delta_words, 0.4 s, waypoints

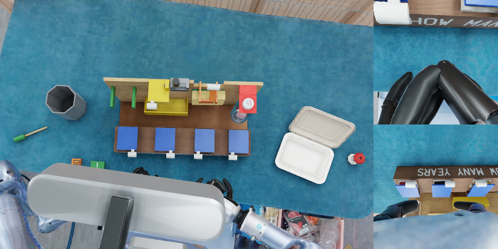R 75 923 -1, 1 84 55, -100 -1 3, 56, tips -20 86 126, -34 128 146, -35 76 91, -47 74 74, -60 69 60. L -134 1051 14, 16 94 30, 99 -15 -4, 60, tips 12 86 131, 30 131 150, 31 83 91, 43 85 73, 56 79 58. Camera 1107, 0 98 17, 100 0 0

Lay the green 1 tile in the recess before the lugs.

R right 0 open 7t500501499i500499500 L left 101 up 32 away 8 tipaway 5 ccw 2 tipleft 6 open 7t500500500i500500500
